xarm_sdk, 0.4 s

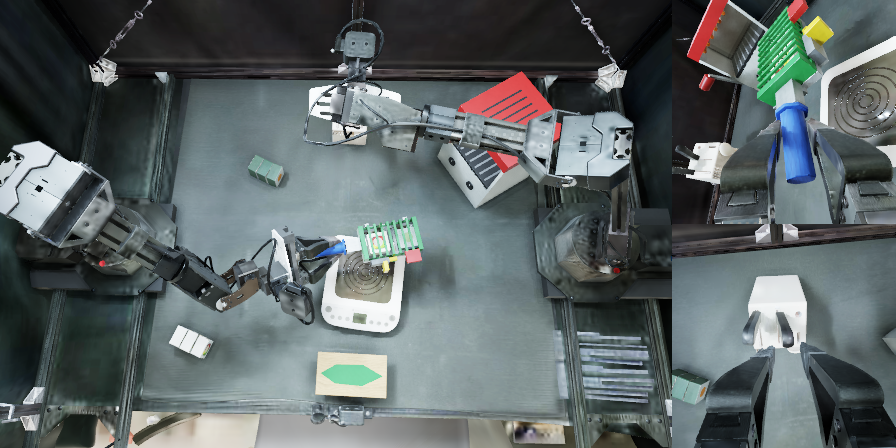R 228 5 196, 54 -3 -84, -7 -100 -1, 19. L -25 37 131, 41 -87 -28, -67 -9 -73, 20. Camera -250 27 990, 30 1 -95, 2 -100 0
right.set_servo_cartesian([228.1, 4.6, 195.6, -179.6, -32.7, -4.2])
right.set_gripper_position(265)
left.set_servo_cartesian([-24.7, 37.3, 131.1, -110.6, -38.3, -141.4])
left.set_gripper_position(269)

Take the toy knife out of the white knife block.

right.set_servo_cartesian([228.0, 4.5, 195.4, -179.7, -32.7, -4.0])
right.set_gripper_position(248)
left.set_servo_cartesian([-41.1, 60.5, 123.9, -111.3, -37.9, -146.0])
left.set_gripper_position(0)
